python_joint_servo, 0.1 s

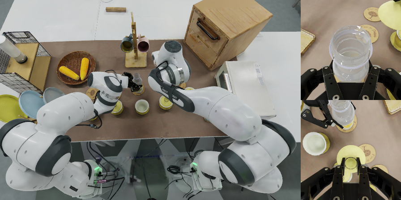R joints -16 -5 43 -122 12 125 -39, 477 -84 179, 9 15 -99, 88 -48 1, 28. L joints -34 4 0 -131 -81 156 103, 523 28 97, 31 -64 -70, -90 -44 0, 63. Camera 12 -26 1025, 38 -2 -92, -4 -100 0
right.servo_j([-0.279, -0.084, 0.754, -2.123, 0.203, 2.182, -0.682])
right.gripper.move(0.028)
left.servo_j([-0.596, 0.067, -0.006, -2.291, -1.418, 2.720, 1.793])
left.gripper.move(0.063)

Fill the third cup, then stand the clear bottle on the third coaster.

right.gripper.move(0.000)
left.servo_j([-0.600, 0.069, 0.001, -2.291, -1.409, 2.732, 1.776])
left.gripper.move(0.088)
